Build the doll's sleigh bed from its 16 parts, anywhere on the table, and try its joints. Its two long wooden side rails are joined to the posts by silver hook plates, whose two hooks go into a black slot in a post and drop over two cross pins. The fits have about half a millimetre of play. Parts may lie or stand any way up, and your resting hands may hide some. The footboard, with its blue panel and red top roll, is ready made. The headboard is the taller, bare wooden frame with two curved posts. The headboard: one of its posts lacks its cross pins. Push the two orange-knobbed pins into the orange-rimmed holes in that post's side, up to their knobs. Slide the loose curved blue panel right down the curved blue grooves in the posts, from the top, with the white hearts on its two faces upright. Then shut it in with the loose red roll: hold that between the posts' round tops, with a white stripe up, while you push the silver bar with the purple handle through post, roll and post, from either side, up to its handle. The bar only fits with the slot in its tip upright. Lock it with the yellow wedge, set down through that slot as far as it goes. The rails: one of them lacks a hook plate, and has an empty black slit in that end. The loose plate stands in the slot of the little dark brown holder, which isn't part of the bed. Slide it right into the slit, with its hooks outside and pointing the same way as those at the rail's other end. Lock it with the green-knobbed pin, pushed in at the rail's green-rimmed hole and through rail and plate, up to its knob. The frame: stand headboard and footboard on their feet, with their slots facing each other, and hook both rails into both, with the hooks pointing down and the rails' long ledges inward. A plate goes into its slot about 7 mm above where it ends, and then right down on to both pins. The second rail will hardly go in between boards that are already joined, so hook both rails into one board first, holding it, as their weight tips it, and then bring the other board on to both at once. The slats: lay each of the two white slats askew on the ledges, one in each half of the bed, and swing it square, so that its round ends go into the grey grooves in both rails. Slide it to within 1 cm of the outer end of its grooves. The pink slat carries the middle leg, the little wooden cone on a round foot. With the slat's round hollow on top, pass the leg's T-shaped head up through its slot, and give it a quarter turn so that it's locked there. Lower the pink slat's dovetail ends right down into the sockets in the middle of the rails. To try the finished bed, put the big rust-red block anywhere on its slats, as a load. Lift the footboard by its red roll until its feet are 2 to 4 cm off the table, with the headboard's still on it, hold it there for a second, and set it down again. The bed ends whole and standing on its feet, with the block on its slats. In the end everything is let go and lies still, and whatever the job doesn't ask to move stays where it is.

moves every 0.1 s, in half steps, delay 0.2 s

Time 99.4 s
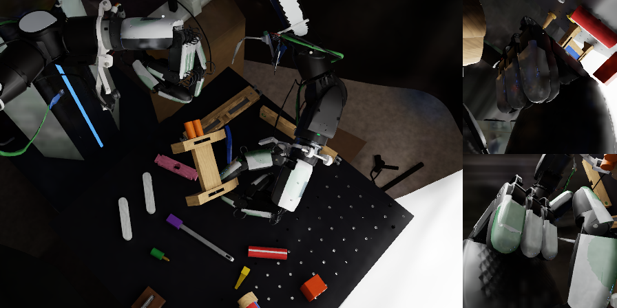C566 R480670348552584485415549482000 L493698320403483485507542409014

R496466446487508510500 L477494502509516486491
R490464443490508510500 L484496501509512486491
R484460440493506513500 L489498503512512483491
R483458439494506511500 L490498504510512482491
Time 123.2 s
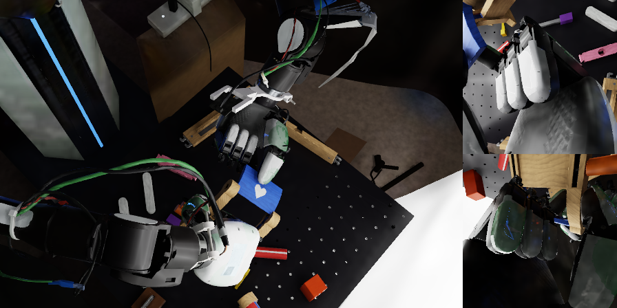C566 R488686305509544589422447534014 L508685317527514405443582496005

R496502498 L504502493506506497500
L504500493511508495500
L503498492511510495500
L502496490511508495500
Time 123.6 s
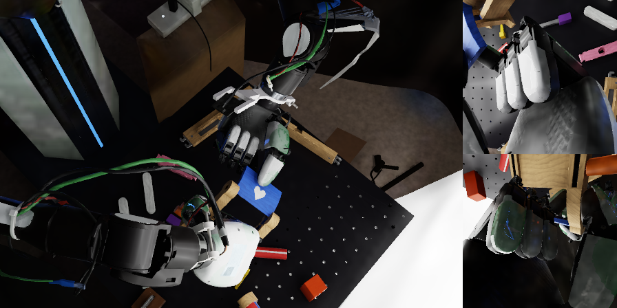C566 R488687305508545589423447534014 L508686317524515404443582499005

L502498490511508495500
L502498493507504496500
L504500496
L507500499
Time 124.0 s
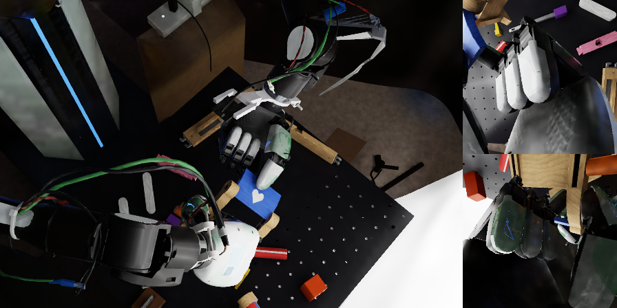C566 R488687305508545589423447534014 L507685315518521404446584508005

L508500500
L508500500
L507502502
L507502502
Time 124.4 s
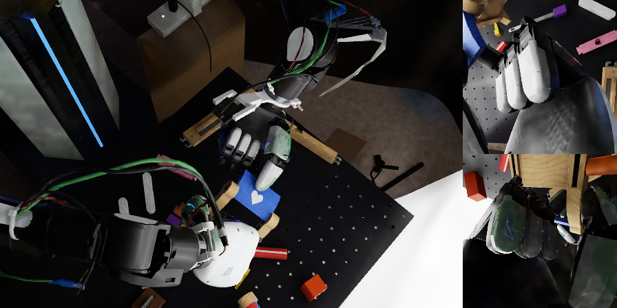C566 R488687305509545589423447534014 L507685315518522404446584509005

L506500500
L506500500
hold
L499500496506504497500
L497498491511508495500
L492498486519512491500
L488496481520514489500
L488496484511510495500
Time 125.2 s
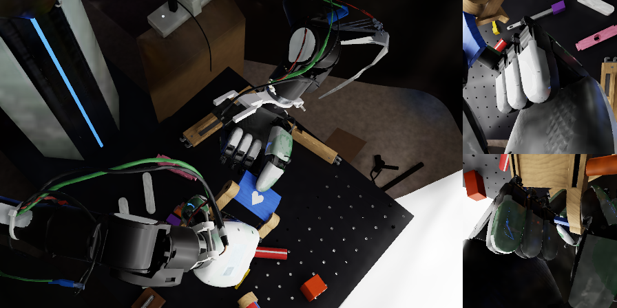C566 R488686305509545589423447534014 L507685314516526405449585515005

L486498483511512495500
L488500484516514490500
L486500486513512493500
L483500485511510495500
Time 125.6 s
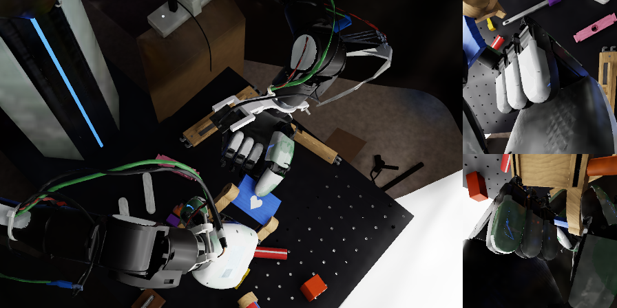C566 R488687305509545589423447535014 L507684312511535407455585526005

R503500503 L483502485513512493500
R504498502 L483502488509510495500
R504498502 L485502490503506497500
R504496504 L486502494
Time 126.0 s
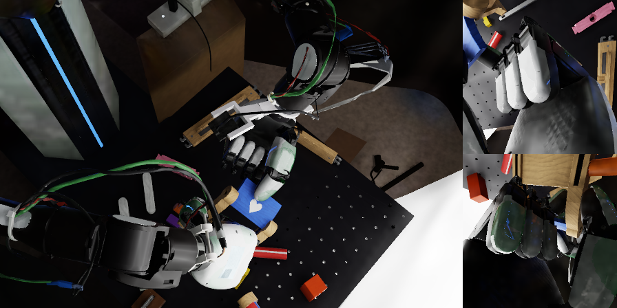C566 R487687304508546589423446535014 L507684311508541409460585535005

R504496504 L486502497
R504496504 L486502497
R504498504 L487504498
R504498504 L487504498
R504498504 L490502498
R504496504 L490502498
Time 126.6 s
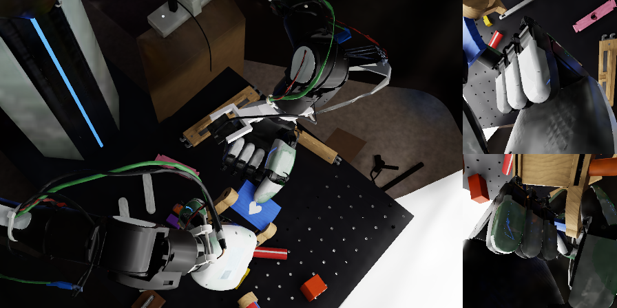C566 R487687304508546589423446535014 L507684310508542410462585536005

R503496503 L490502498
R503496503 L492502500
R506496503 L492500500
R506496503 L494500500
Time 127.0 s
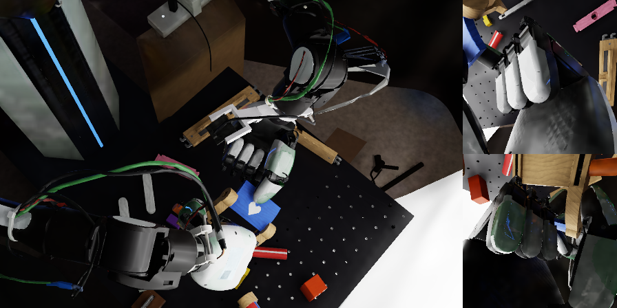C566 R487687304508546589423446535014 L507684310508542410462585536005

R504498502 L494500500
R504496502 L494500500
R504496502 L496500501
R504498502 L494500500
R504498502 L496500498
R504498502
hold
L497500500
L497500500
L497500500
R499502496
R499502496
R499502496
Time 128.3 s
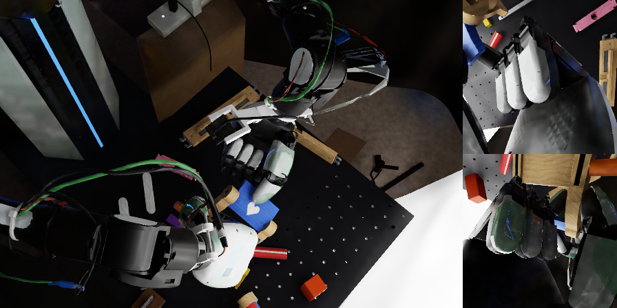C566 R487687305508545589423446534014 L506685310508542410463585536005

R499502496 L497498500501500501520
L497498500501500501520
L497498500501500501512
R492506491 L511502503500498497508
R485510487 L521504508502496496505
R483512485497500506490 L524504508502494496500
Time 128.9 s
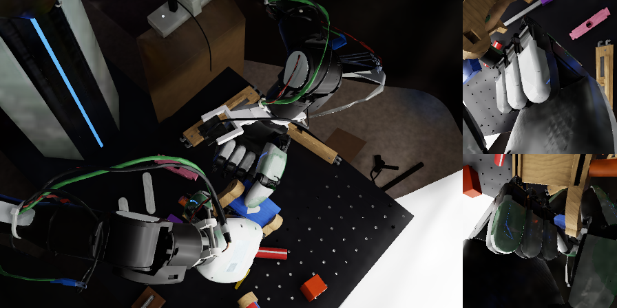C566 R490685307509543590422447533014 L502684309504542409461584537013

R486512488 L521504505
R488510490 L518502505
R489508491 L519492517
R490506493 L519482529499496499500
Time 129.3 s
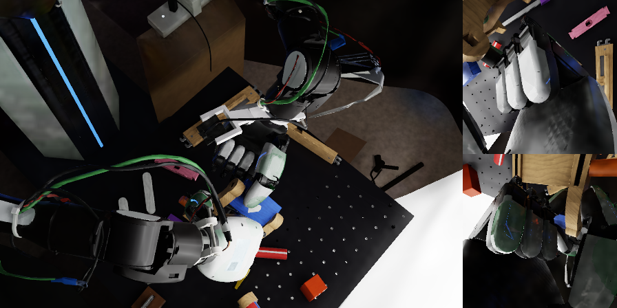C566 R490685307509543590422448533014 L502684309504542409462585538014

R493506493 L515480527
R496504496 L511482520
L504482510
R500500506 L501480507
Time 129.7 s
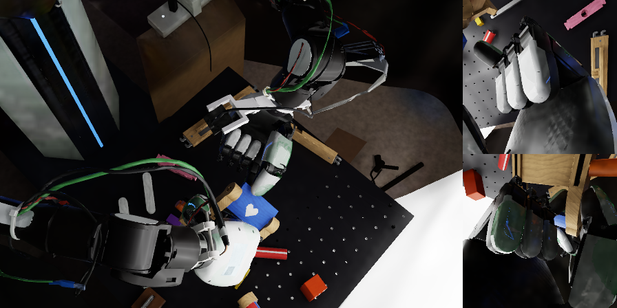C566 R488686305509544589422447534014 L505684315506544410462584539014

R500500506 L500480503494498500500
R500500506 L500484497
R501500504 L500488494
L500488492
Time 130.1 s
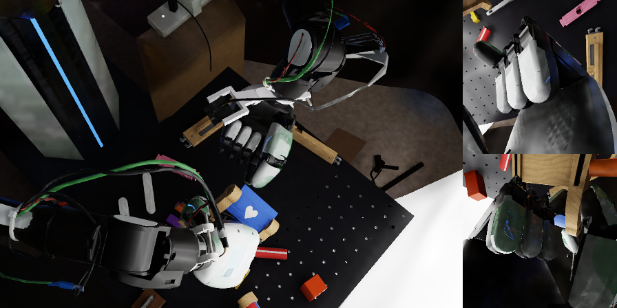C566 R488686305509544589423447534014 L505683317507544411462584539014

L499488490
L499488490
L499492493
L500496494
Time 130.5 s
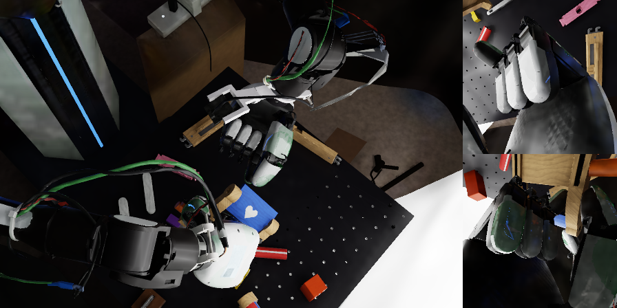C566 R488686305509544589423447534014 L506682317507544410462584538014

hold
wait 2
L507502504501494504513
L514506506504488507513
L522508509505480511511
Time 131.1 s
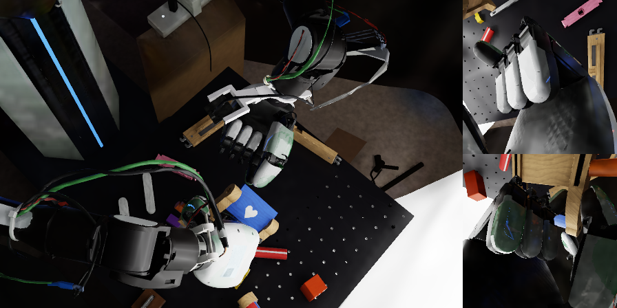C566 R488686305509544589423447534014 L506681316507543410462585537015

L529510513507474513508
L535512516507468516506
L538514519508466517505
L538514519509466519500
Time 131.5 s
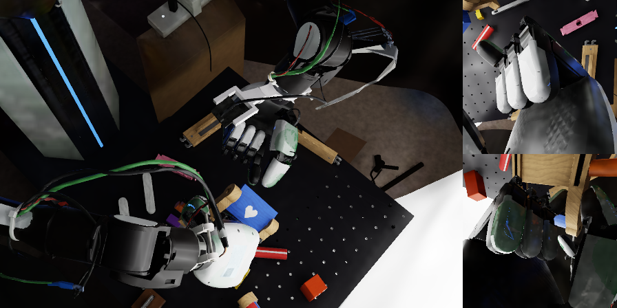C566 R488686305509544589423447534014 L509681317516546413450580533023

L539514521509466519500
L541514519509466519500
L541514519509466519500
L539514518509464519500
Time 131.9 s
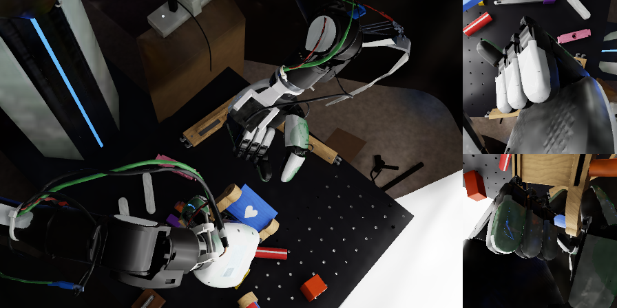C566 R488686305509544589423447534014 L515683320529554421433570524024

L538512519508464517500
L538512519508466517500
L539514521508466517500
L538514519509466519500
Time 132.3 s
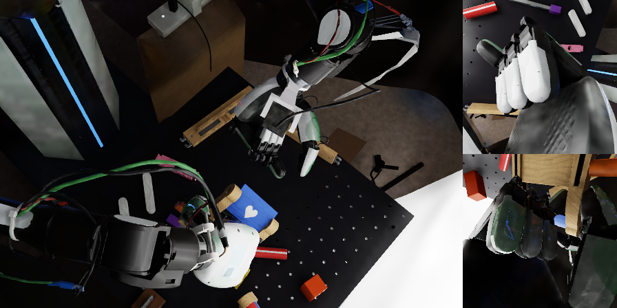C566 R488686305509544589423447534014 L521685322538563433420559510024

L539514521509464519500
R503506506502494493490 L539512518507464519500
R508512512503488489490 L539512518507466519500
R517520517505486482490 L539512521509466519500
